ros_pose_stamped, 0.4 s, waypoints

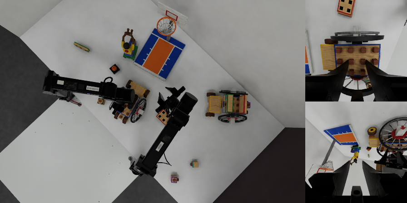R 394 -104 240, 18 72 -67, -98 8 -19, 36. L 222 0 120, 3 -24 -97, -96 -28 4, 45. Camera 244 -179 1233, 8 7 -99, 71 -70 0
right_pose: {position: {x: 0.3940, y: -0.1042, z: 0.2399}, orientation: {x: -0.647, y: 0.644, z: 0.208, w: 0.351}}
right_gripper: {position: 0.0357}
left_pose: {position: {x: 0.2216, y: -0.0002, z: 0.1197}, orientation: {x: 0.794, y: -0.595, z: 0.086, w: 0.089}}
left_gripper: {position: 0.0453}

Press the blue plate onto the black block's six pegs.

right_pose: {position: {x: 0.3943, y: -0.1044, z: 0.2395}, orientation: {x: -0.651, y: 0.642, z: 0.209, w: 0.347}}
right_gripper: {position: 0.0366}
left_pose: {position: {x: 0.2202, y: 0.0012, z: 0.1137}, orientation: {x: 0.796, y: -0.596, z: 0.065, w: 0.083}}
left_gripper: {position: 0.0000}
